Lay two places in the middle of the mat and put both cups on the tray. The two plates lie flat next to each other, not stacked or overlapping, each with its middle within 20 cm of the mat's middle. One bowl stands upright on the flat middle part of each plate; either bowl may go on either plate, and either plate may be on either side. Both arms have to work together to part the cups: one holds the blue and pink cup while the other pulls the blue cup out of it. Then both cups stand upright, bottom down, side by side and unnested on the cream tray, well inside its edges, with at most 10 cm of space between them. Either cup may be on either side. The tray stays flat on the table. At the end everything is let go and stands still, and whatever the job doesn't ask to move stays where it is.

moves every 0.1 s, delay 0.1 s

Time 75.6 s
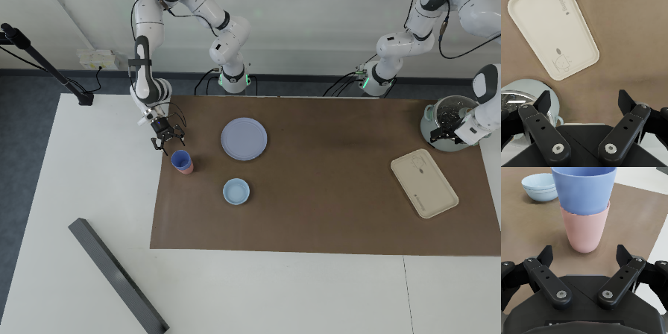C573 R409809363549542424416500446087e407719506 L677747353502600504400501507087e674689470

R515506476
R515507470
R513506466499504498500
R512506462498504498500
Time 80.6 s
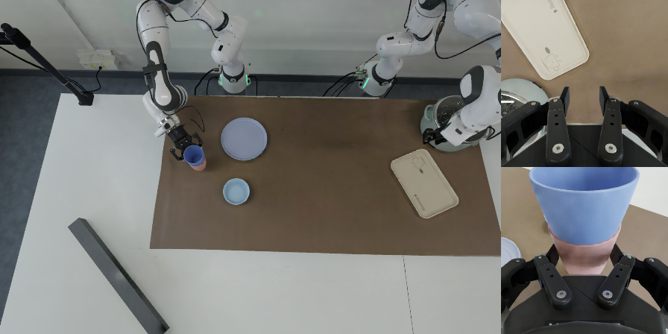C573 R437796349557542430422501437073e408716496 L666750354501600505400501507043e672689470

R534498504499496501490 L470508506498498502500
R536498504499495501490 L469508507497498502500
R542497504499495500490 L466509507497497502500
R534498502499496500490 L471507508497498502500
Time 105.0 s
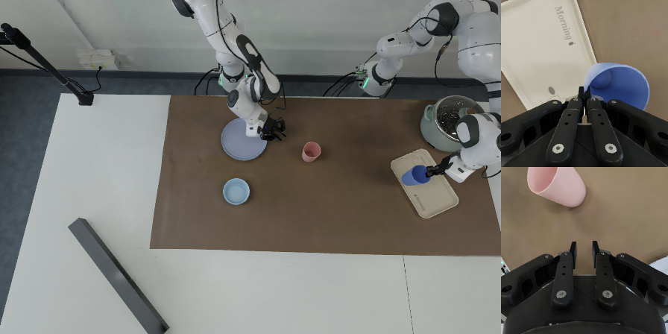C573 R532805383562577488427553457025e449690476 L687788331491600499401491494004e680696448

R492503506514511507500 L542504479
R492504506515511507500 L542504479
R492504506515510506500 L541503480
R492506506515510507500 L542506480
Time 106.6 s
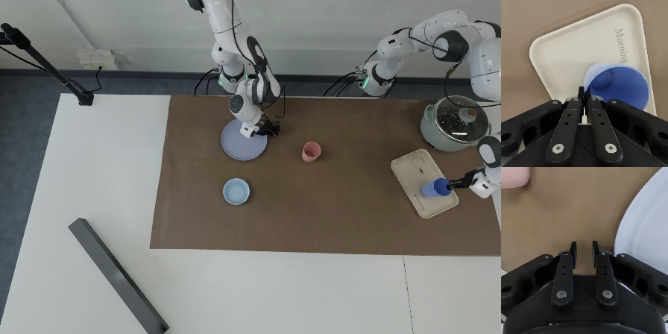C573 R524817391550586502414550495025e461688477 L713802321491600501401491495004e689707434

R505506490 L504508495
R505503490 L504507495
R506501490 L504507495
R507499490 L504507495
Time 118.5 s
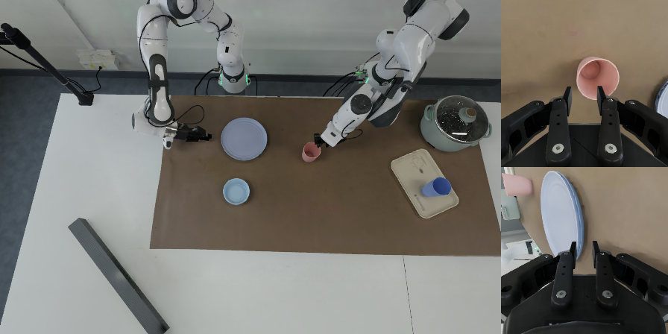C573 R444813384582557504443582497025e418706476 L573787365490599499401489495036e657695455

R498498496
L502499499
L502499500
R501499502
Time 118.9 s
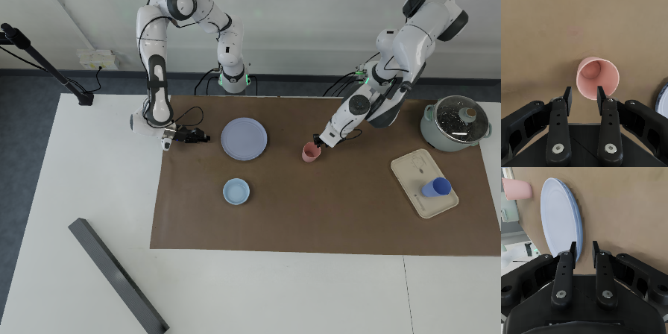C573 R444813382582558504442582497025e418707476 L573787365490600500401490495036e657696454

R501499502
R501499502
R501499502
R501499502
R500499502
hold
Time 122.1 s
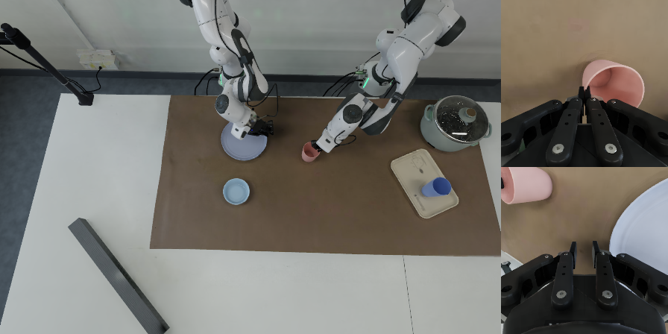C573 R521801386556583502417556493025e453689482 L574802365491600499401490495004e656697451

R517539510502502508500 L501455502
R507537508502503507500e531496485 L501464503
R501539506502503506500 L500470505
R497539505502503505500 L500475505503500501497
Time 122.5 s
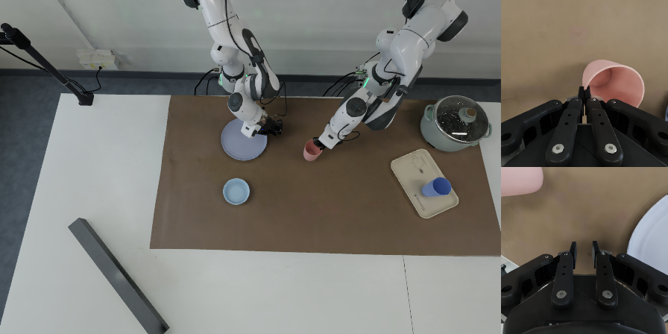C573 R527804387553585502416553493025e456688480 L574794365491600497401491495004e656696454

R493540505502502504500 L499476505503500501497
R491538504501501504500 L499477505504500501497
R491536504501501504500 L499477506504500501497
R492535504501501503500 L498478506504501501497
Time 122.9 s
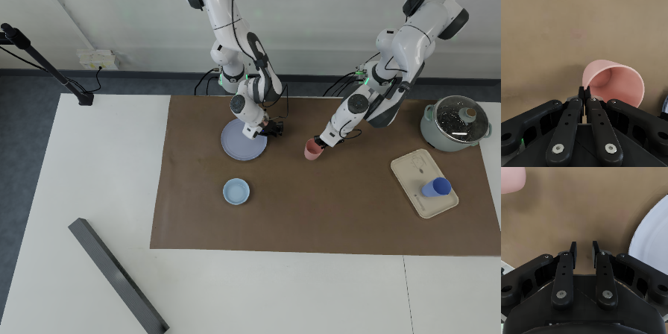C573 R528808387552585503415552495025e460688478 L575789364492600496401491495004e657695455

R493534504500500503500 L498479506504501501497
R492534504500500503500 L498479507504501501497
R491532504500500504500 L498481507504501501497
R491530504500500504500 L498484507504501501497
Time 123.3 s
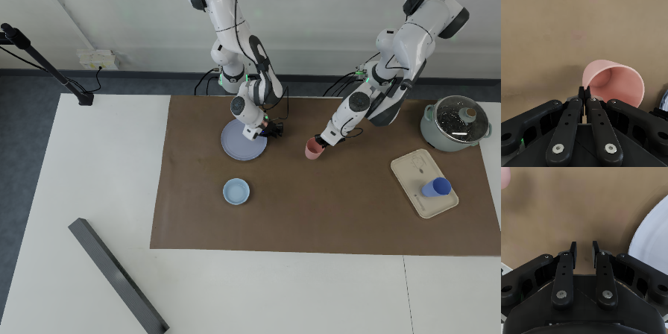C573 R528811387553585503415553495025e463688477 L575786364492600496400492495004e657695456

R491527503500501504500 L498487507505501501497
R491525503500501504500 L498489507505501502497
R491524503500501503500 L497489507505501502497
R491524504500500503500 L497490507504501502497
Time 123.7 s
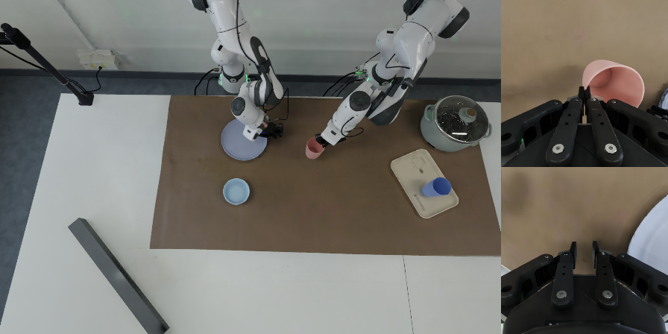C573 R528813387552585502415553495025e465688475 L575785365492600497401491494004e657695456

R491522504500500503500 L499491505503501501497
R494517504500500503500 L500493503
R497509503 L500496502
R500502502
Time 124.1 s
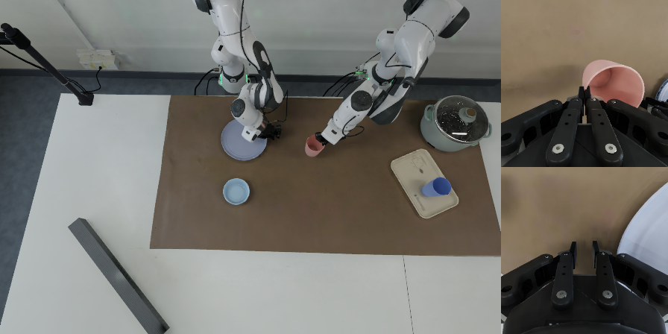C573 R526818388550587503413550496025e468688474 L574783366491600499401491494004e657695456

R501497501
R501496500
R501496500
R501496501
R501496501
R501496501
R501496501
R501496501
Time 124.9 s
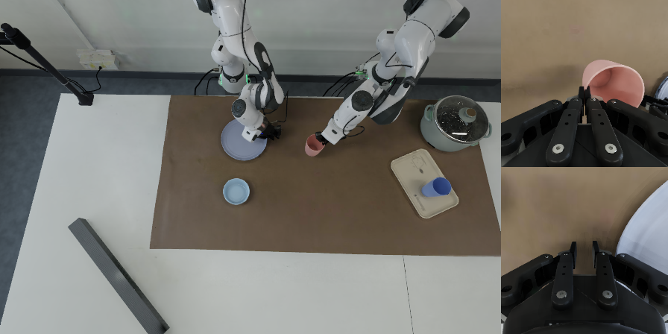C573 R526819388549587502413549495025e468688473 L574782366491600500401491495004e657695456

R500497501
R499499501
R499500502
R499501502
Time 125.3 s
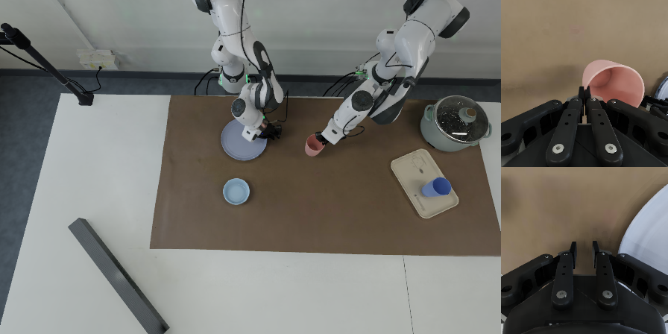C573 R526818388550586502414550495025e468688474 L574782366491600500401491495004e657695456

R499501501
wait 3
R499502500
R500504500
R500505500
R500506500
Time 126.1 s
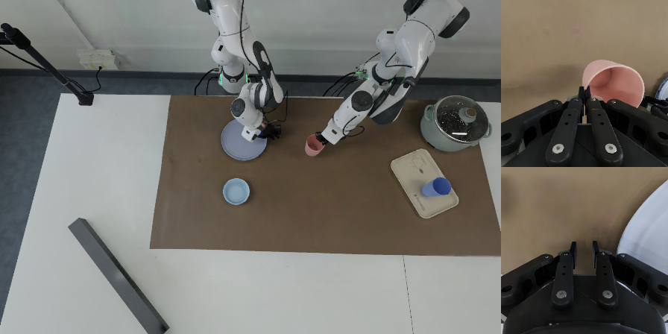C573 R526818388550586502414550496025e467688474 L574783366491600500401491495004e657695456

R500507499
R500508499
R500508498
R500509497
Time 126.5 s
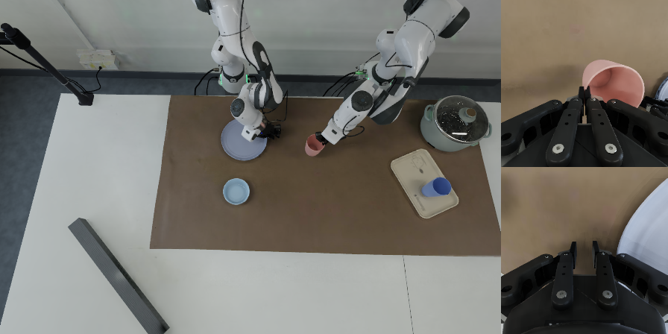C573 R526819389551586502414551495025e467688474 L574783366491600500401491495004e657695456

R499510497
R499511497
R499512496
R499513496
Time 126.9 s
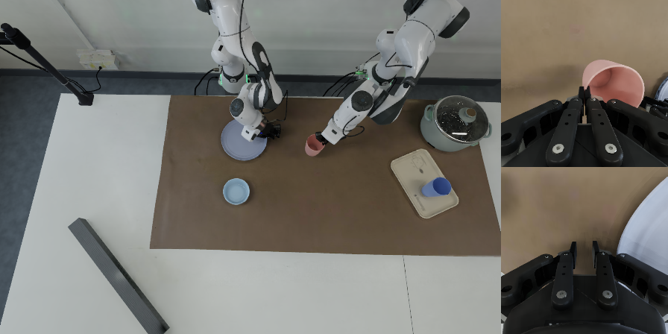C573 R526819389552585502415552496025e468688474 L574783366491600500401491495004e657695456

R499513496
R500513496501500503500
R500513495501500503500
R501512495
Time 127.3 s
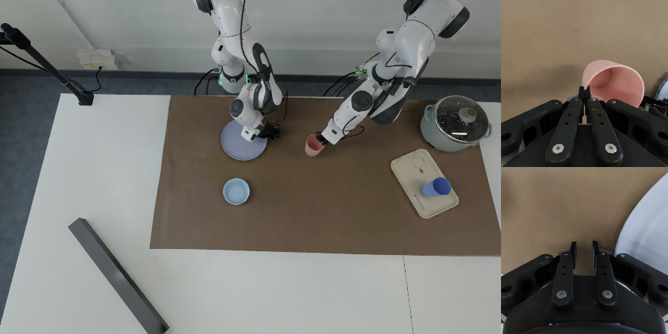C573 R526821390552586502415552496025e469688473 L574783366491600500401491495004e657695456

R501512495
R502511495
R502511494
R502511494
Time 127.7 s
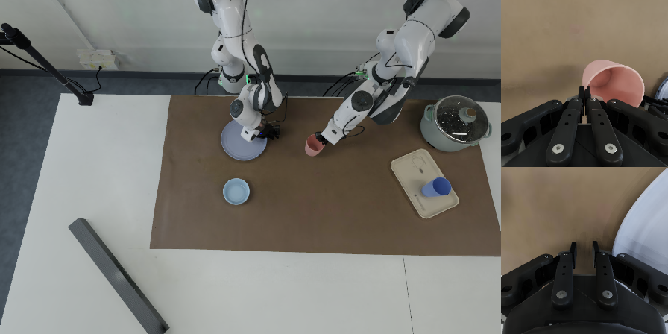C573 R526822390552586502414552496025e470688473 L574783366491600500401491495004e657695456

R502511494
R502512494
R502511494
R502511494500499503500
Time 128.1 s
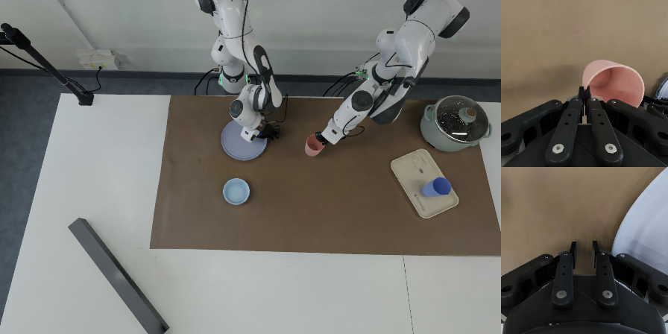C573 R526822390552585502415552497025e471688472 L574783366491600500401491495004e657695456

R500500500500500500500
hold
hold
hold
hold
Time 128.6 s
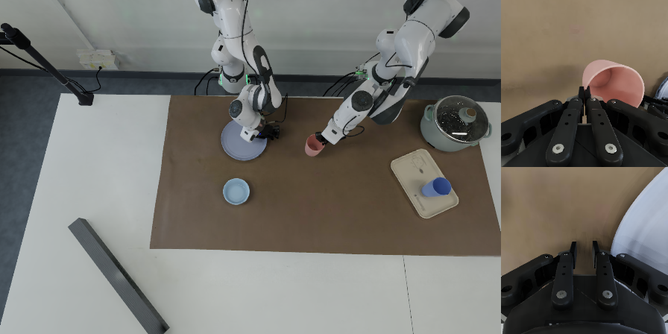C573 R525822389552585502415552497025e470688472 L574783366491600500401491495004e657695456

R502500501
R502500501
hold
hold
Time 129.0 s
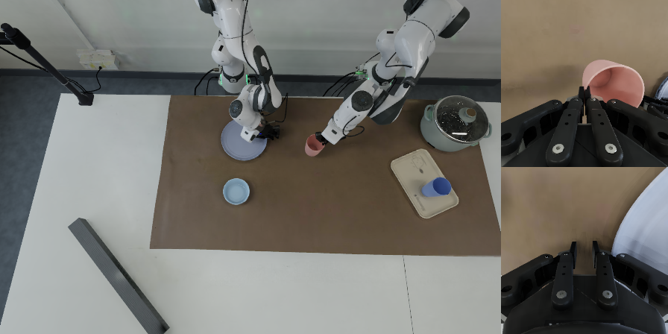C573 R526822390552585502415553497025e470688472 L574783366491600500401491495004e657695456

hold
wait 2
R499492499500499501500 L515501498
R498484498500499503500 L530502496
R499479498 L538502495
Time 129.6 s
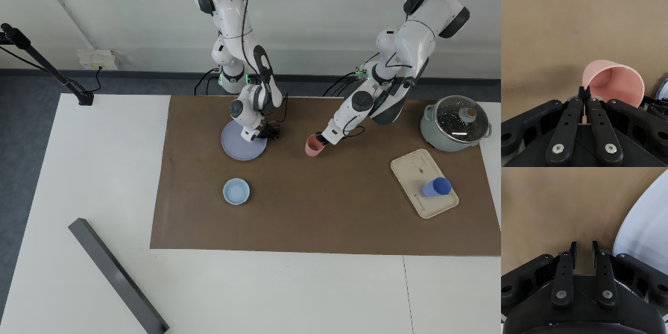C573 R526822390551586503414551495025e470688473 L575783365491600500401491494004e658694457

R497482497 L546501495
R494487497 L547500497
R491494498 L543500499
R489499500 L543500500
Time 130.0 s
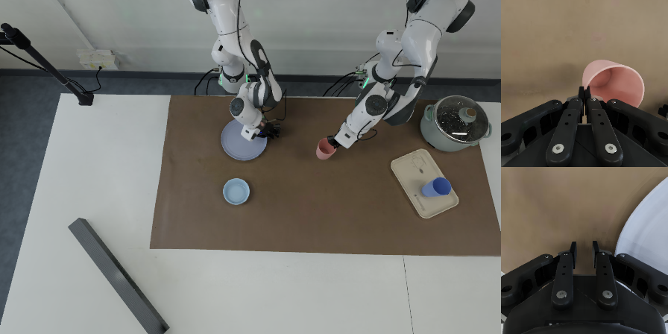C573 R525817389551586502414551494025e465688475 L590784362492600499401492493004e661692460

R489500501 L543500500
R490500501 L539500501501502502497
R489500501 L540500500500502502497
R488499501 L541500499500502502497
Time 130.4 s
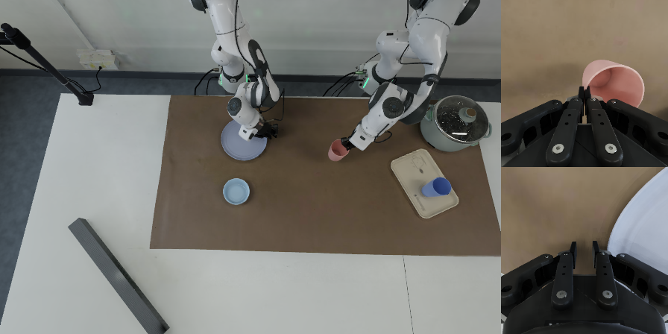C573 R522817389550586502414550494025e464688475 L602785361493600499401492493004e664691464

R487499501 L538500500500502502497
R486499501 L540500499501502502497
R485500502 L541500499500502502497
R485501502 L537500499500502503497
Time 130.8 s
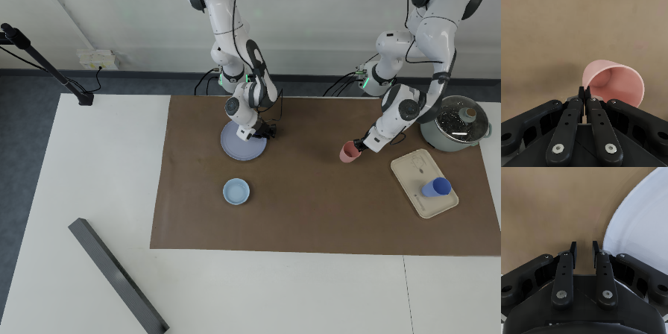C573 R520817388550586501414550495025e462688476 L617786359493600499400493493004e666690467

R483502502 L538500499500502503497
R482502502 L540500499500502503497
R483503503 L536500499500503502497
R482503503 L538500498500503502497
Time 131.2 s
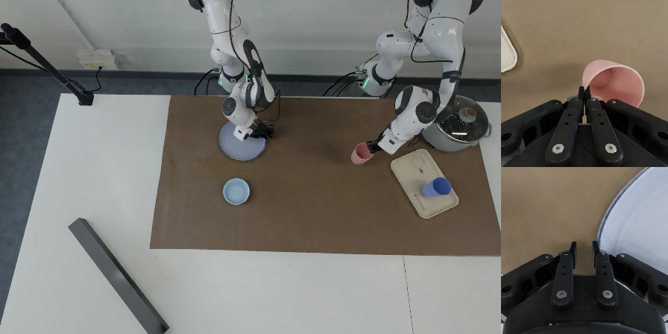C573 R517817388550586501414550496025e461688476 L629787358493600499401493493004e668689469

R482503503 L538500498500502502497
R481504503 L535500498500502503497
R472495503 L536500497500502503497
R465485503 L536500497500502503497
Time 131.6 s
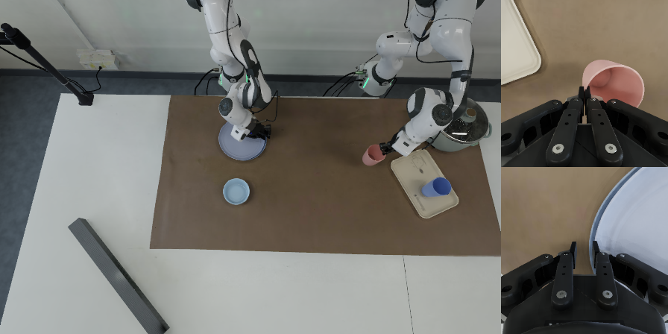C573 R513817388550587501414550496025e459688477 L642788356493600500401493493004e670689470

R462474502 L535500497500502502497
R460473501502500494500 L536500497500502502497
R458477500502501491500 L536500497500503502497
R455484499502501490500 L536500496500503502497
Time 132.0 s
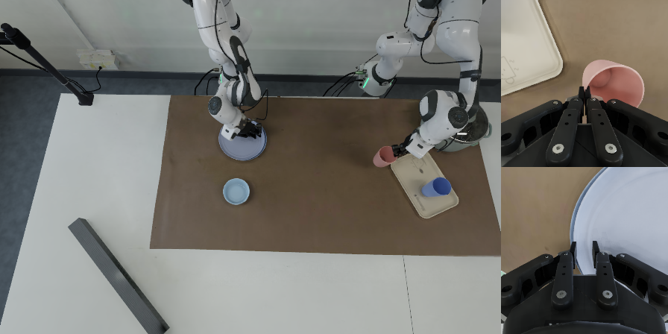C573 R501812388552585502415552495025e453689482 L656788355492600500401492493004e672689470

R452489497501499490500 L537500496500503502497
R451492496501499490500 L538501495500502502497
R451492495501499490500e510498488 L537501495500502502497
R451492493501499490500e518497481 L537502494500503502497
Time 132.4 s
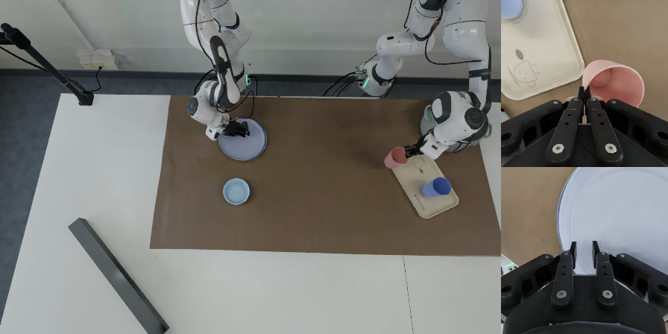C573 R488811389560580503420560496025e448690484 L668788354492600499401492493004e673689470

R450494491501499491500 L537503493501503502497
R449497489501500492500 L537504492501503502497
R448499488502499493500 L538505490501503502497
R448500486502499495500 L538505488501503502497
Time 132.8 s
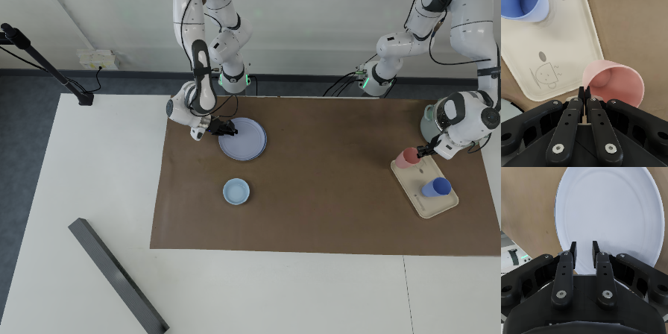C573 R473808389574567502433574497025e452690478 L682789354492600499401492493004e675689469

R446502485502498497500e593516401 L538504485501503502497
R444507484502497500500 L537506483501502502497
R446512487503496499500 L536509483
R452513489503497496500 L533510484501503501497
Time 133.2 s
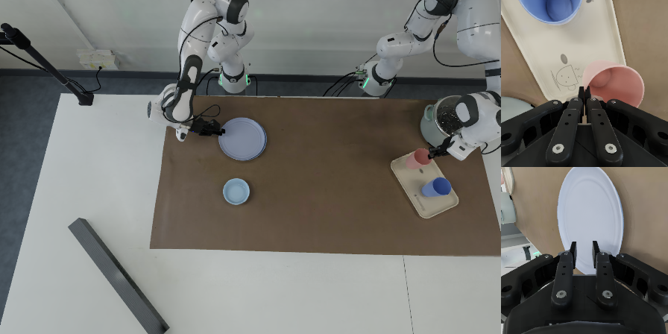C573 R458805388578562502438578496025e467692460 L695791353492600499401492493004e678690467

R463510490503498496500 L524509485501503501497
R474515490502499496500 L514513485501503501497
R483518489501499497500 L507516486500503501497
R490521489501498498500 L503518488500503501497
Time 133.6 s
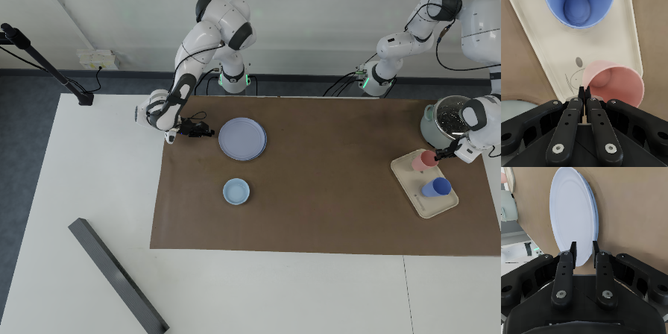C573 R448808387580560503440580497025e471699446 L701794352492600499401492493004e679691463

R492521491501498498500 L502518489500503501497
R493520491501498498500 L502516491500503502497
R493518492 L501514493500503502497
R493517492 L501513494
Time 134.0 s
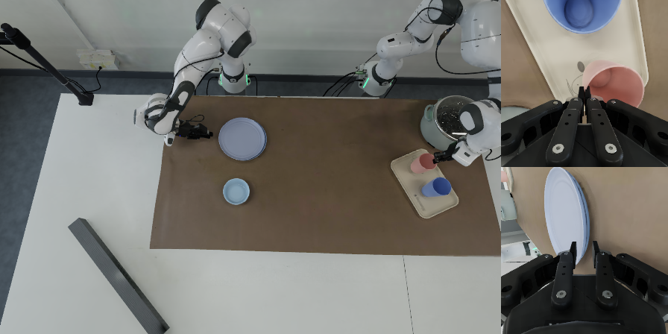C573 R446811387580559504441580496025e470702441 L702799350492600499401492493004e680691461

R493517492 L500513494
R493517492501499497500 L500513495
R494515492501499497500 L499511495
R496513493501499497500 L499508495
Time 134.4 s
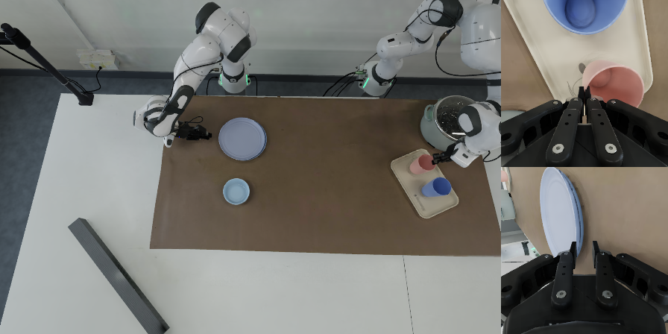C573 R445814387581559504441581496025e470703439 L702801350492600500401492494004e680692459

R497511493 L499506495
R498509493 L499504495
R499508492 L499504495
R499508492 L499503495
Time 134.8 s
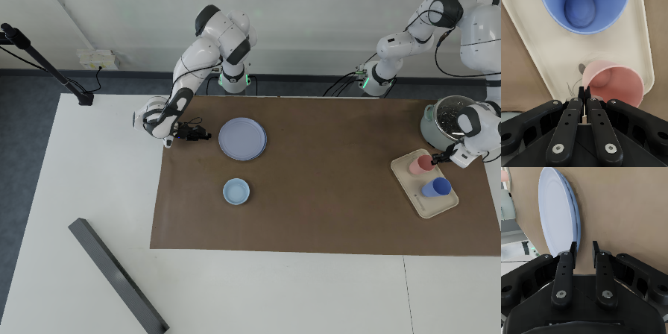C573 R445814386581558504442581496025e469705437 L702802350491600499401491495004e680692459

R498509495 L500502496
R498510498 L500501496
R498508500 L499501496
R499504500 L499500496
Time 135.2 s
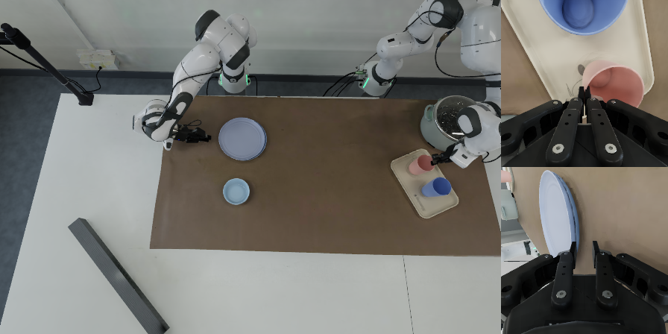C573 R444817385582557505443582496025e469708434 L702803350490600499401490496004e681692458

L499500496
R501496500 L499500497
R501495500
R501496500
